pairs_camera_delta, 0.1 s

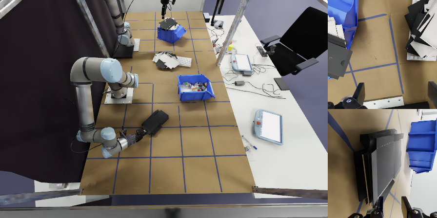R -135 176 996, 74 -31 60, 24 -70 -67, 28. L 0 -889 1252, -7 46 88, -16 87 -47, 87. Camera 1018, -1 -49 -87

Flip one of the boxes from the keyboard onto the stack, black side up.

R: position x=-13 y=+11 z=-8 rotation rx=+0.0 ry=+0.0 rz=+0.0 grip=+1
